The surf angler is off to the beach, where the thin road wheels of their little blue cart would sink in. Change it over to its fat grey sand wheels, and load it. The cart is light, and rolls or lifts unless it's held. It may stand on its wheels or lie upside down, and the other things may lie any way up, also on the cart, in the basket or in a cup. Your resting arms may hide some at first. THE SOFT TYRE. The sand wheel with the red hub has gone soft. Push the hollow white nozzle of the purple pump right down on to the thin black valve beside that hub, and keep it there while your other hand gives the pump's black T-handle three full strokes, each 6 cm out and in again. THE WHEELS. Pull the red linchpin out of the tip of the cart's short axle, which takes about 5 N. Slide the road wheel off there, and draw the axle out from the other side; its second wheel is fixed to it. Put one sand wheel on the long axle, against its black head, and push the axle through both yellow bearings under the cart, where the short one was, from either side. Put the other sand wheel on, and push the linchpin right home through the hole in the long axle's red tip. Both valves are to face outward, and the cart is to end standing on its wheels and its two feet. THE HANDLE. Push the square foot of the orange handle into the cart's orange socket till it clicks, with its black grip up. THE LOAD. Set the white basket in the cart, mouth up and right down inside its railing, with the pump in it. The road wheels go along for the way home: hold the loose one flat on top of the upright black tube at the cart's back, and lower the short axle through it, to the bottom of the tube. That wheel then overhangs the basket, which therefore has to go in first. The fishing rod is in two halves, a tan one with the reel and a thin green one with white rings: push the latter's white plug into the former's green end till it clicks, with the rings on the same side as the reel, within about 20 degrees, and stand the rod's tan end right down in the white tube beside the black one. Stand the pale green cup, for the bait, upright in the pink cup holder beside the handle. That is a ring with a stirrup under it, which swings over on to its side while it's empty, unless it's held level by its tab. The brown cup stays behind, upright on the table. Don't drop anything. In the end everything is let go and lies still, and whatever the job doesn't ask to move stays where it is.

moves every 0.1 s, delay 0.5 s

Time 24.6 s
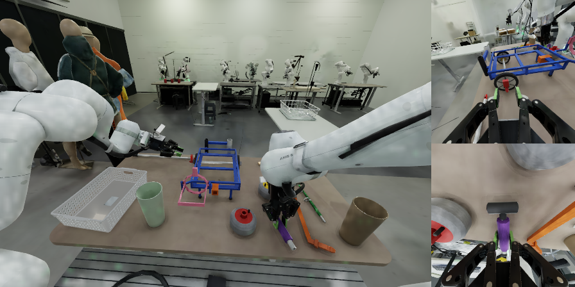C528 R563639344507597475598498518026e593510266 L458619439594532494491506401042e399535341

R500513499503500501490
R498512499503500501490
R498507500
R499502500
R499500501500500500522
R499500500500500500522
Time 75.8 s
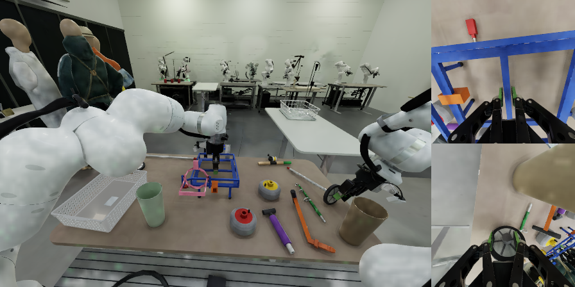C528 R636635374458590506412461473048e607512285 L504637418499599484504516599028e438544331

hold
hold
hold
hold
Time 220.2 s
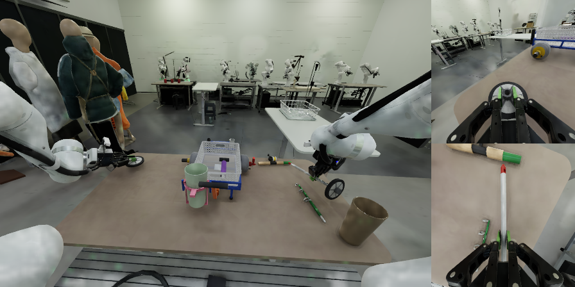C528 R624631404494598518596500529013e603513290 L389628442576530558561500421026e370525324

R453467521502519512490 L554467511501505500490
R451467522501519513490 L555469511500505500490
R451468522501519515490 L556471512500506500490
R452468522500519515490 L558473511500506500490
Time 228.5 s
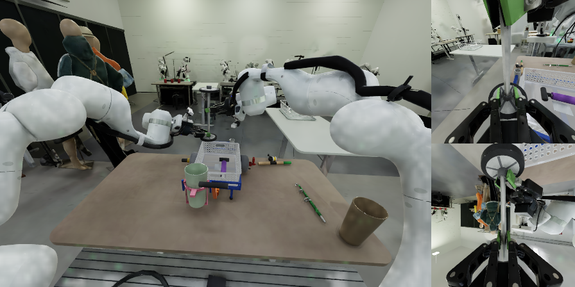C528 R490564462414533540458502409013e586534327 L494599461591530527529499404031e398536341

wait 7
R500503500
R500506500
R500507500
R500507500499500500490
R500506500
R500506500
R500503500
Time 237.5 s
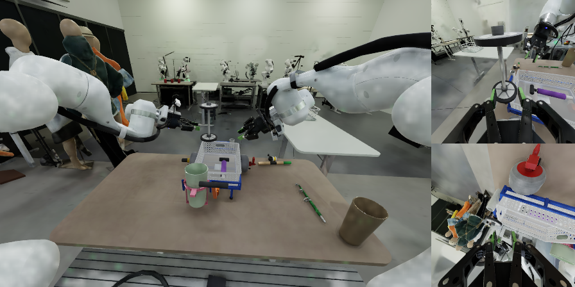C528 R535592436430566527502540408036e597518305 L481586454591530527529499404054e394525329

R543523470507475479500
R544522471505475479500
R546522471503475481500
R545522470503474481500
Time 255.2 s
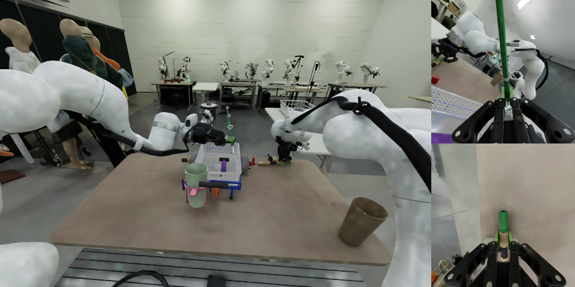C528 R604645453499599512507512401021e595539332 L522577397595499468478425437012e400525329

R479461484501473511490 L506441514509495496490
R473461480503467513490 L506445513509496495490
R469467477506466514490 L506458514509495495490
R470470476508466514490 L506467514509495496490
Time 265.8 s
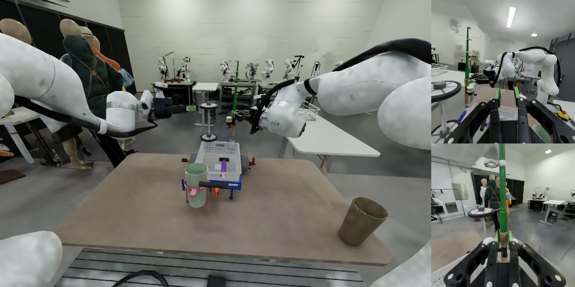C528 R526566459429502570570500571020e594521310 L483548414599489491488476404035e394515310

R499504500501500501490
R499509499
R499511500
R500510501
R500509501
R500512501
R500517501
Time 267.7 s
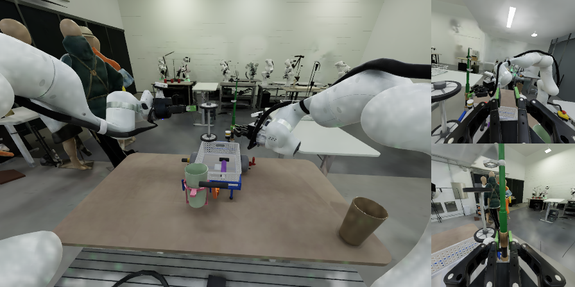C528 R526587459429501571571500571020e595525317 L483548414599489491488476404035e394515310

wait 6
R500501500500500500524
R500501500500500500524
R500501500500500500524
R500498500500500501516
R500496500500500501507
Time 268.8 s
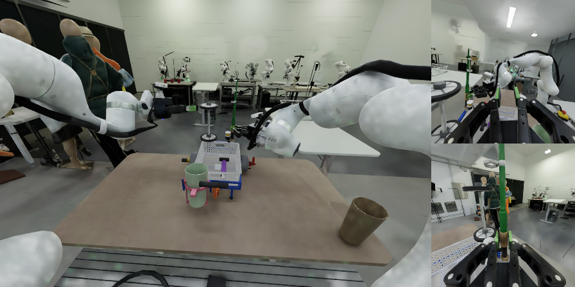C528 R526588459429500570570500571020e595525317 L483548414599489491488476404035e394515310

hold
hold
hold
hold
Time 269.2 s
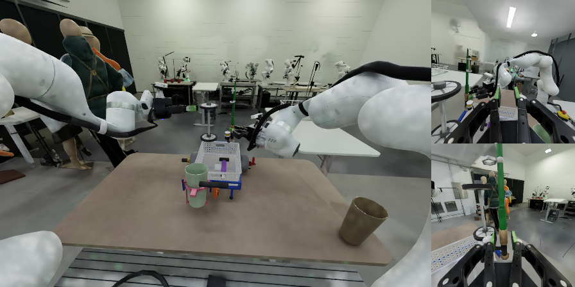C528 R526589459429501570570500571041e595526318 L483548414599489491488476404035e394515310

hold
hold
hold
hold
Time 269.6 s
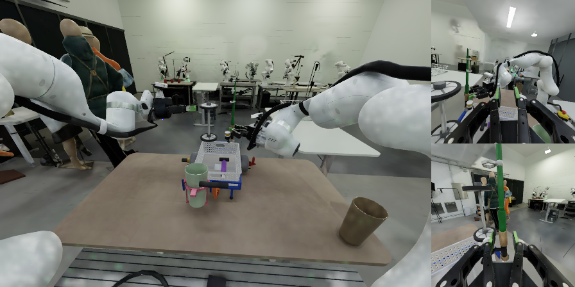C528 R526588459429500570570501571044e595525317 L483548414599489491488476404035e394515310

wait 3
R506500494
R513501488
R518500482
R519500480
R516494478499500500500
R515487476497500500500
R502476475499500500500
R492470475
R490479480501500500500
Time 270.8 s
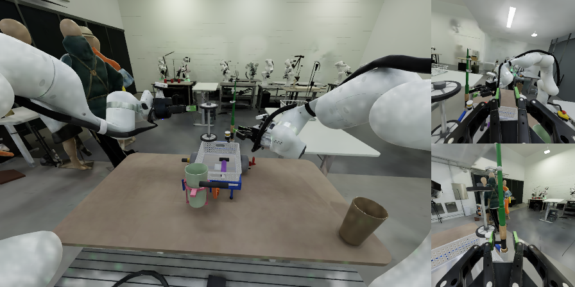C528 R531588454429500571571501571044e596522312 L483548414599489491488476404035e394515310

R496488485
R501496494
hold
hold
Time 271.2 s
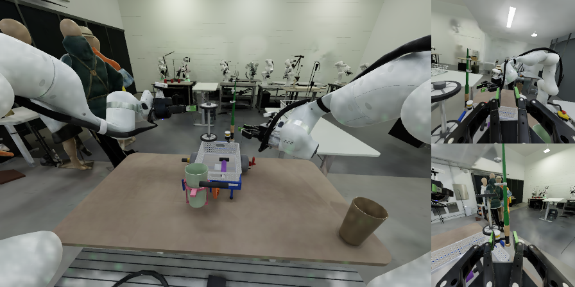C528 R535580444429501570570502571044e596516302 L483548414599489491488476404035e394515310

hold
hold
hold
hold
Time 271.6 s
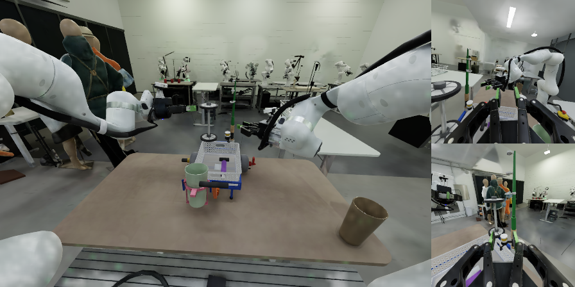C528 R533576438429500570570501571044e595514294 L483548414599489491488476404035e394515310

hold
hold
hold
hold
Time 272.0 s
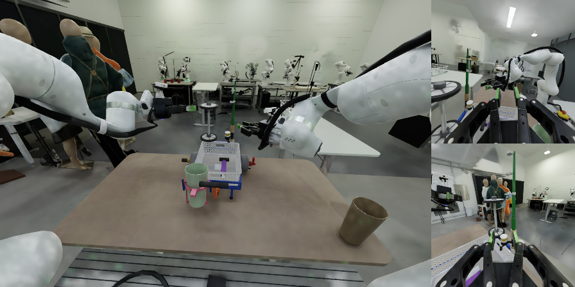C528 R533575439429500570570501571044e595514294 L483548414599489491488476404035e394515310

hold
hold
hold
hold
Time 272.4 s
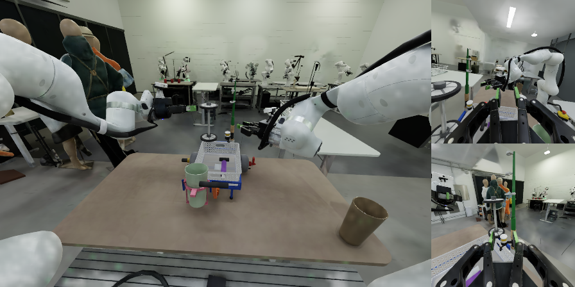C528 R533576439429500571571501571044e595514295 L483548414599489491488476404035e394515310

done
